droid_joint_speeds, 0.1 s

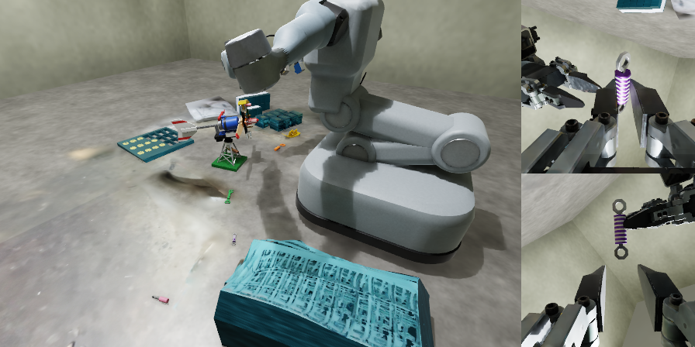R joints -66 12 7 128 -89 6 25, 361 -45 539, 38 92 -7, -75 35 56, 27. L joints 43 -11 9 -131 104 -14 -16, 364 22 517, 35 -88 -31, 87 43 -24, 11. Camera -277 1069 770, 41 -73 -54, -87 -49 1

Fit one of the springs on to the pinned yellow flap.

[0.16, 0.23, -0.11, -0.01, -0.08, 0.15, -0.12, 0.73, 0.00, 0.00, 0.00, 0.00, 0.00, 0.00, 0.00, 1.00]
